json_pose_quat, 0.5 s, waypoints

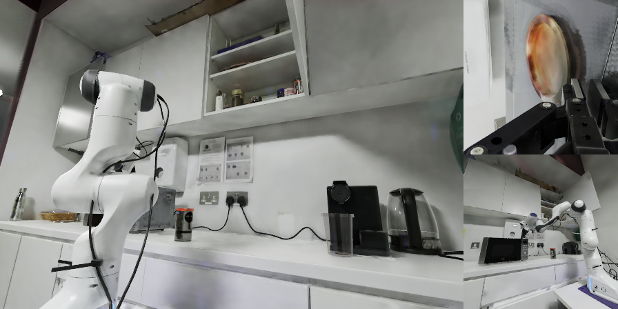R 460 493 676, 86 18 -48, -47 -7 -88, 11. Camera -373 -580 529, 85 47 25, 48 -88 3
{"arm": {"position": [0.460, 0.493, 0.676], "rotation": [0.403, -0.660, 0.550, -0.316], "gripper": 0.011}}

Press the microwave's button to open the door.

{"arm": {"position": [0.381, 0.465, 0.567], "rotation": [0.427, -0.682, 0.504, -0.313], "gripper": 0.000}}
